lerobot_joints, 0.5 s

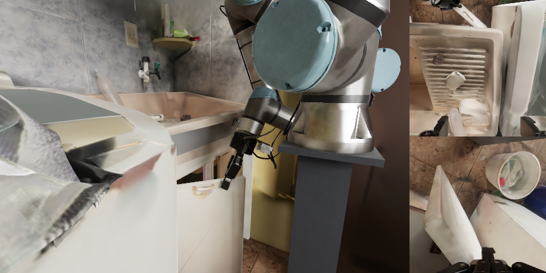R joints 121 -32 143 -225 -77 8, 252 172 387, 22 40 -89, -47 84 27, 0. L joints 72 -126 112 -102 -82 -17, 374 270 964, 45 0 -89, -1 100 0, 88. Camera -3 688 660, 53 -82 -20, -84 -54 0
{"right_j1.pos": 121.1, "right_j2.pos": -32.5, "right_j3.pos": 143.4, "right_j4.pos": -225.0, "right_j5.pos": -76.7, "right_j6.pos": 8.2, "right_grip.pos": 0, "left_j1.pos": 72.1, "left_j2.pos": -125.9, "left_j3.pos": 112.5, "left_j4.pos": -102.4, "left_j5.pos": -81.7, "left_j6.pos": -16.5, "left_grip.pos": 100}

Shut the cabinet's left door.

{"right_j1.pos": 121.5, "right_j2.pos": -31.5, "right_j3.pos": 142.9, "right_j4.pos": -227.9, "right_j5.pos": -85.7, "right_j6.pos": 12.9, "right_grip.pos": 0, "left_j1.pos": 72.1, "left_j2.pos": -125.9, "left_j3.pos": 112.5, "left_j4.pos": -102.4, "left_j5.pos": -81.7, "left_j6.pos": -16.5, "left_grip.pos": 100}
